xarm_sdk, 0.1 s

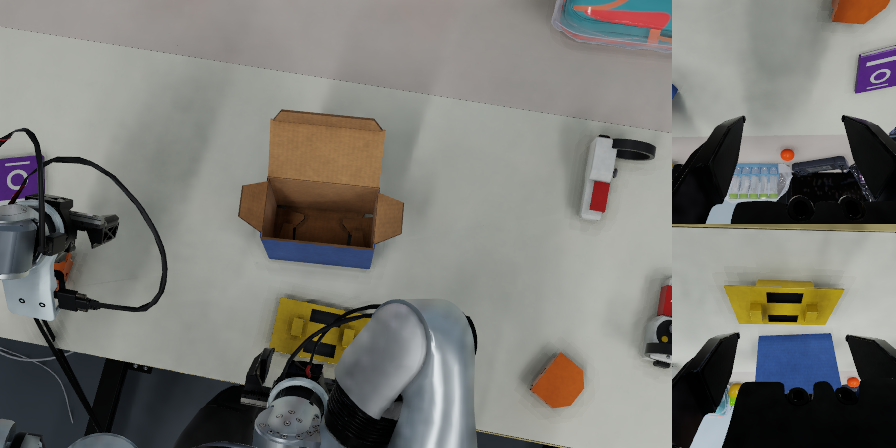R 160 17 77, 50 6 -87, -12 99 0, 81. L 232 292 124, 38 3 -92, -9 100 0, 70. Camera 115 -26 899, 24 7 -97, 28 -96 0
right.set_servo_cartesian([160.5, 16.7, 76.8, -180.0, 30.1, -173.4])
right.set_gripper_position(846)
left.set_servo_cartesian([232.2, 292.1, 124.4, -179.8, 22.5, -174.6])
left.set_gripper_position(731)

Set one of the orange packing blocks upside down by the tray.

right.set_servo_cartesian([161.9, 16.1, 76.7, -179.6, 30.2, -173.3])
right.set_gripper_position(850)
left.set_servo_cartesian([212.4, 312.7, 108.4, -180.5, 20.3, -175.7])
left.set_gripper_position(735)
